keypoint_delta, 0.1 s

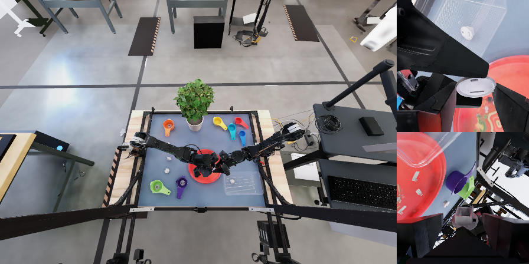R 102 894 161, -87 38 -32, -11 -78 -61, 51. L 92 892 164, 68 72 -18, -69 54 -48, 32. Camera 1035, 0 90 43, 100 0 0

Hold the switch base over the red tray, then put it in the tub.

R500500500501503503500497497 L500500500523483515478517485
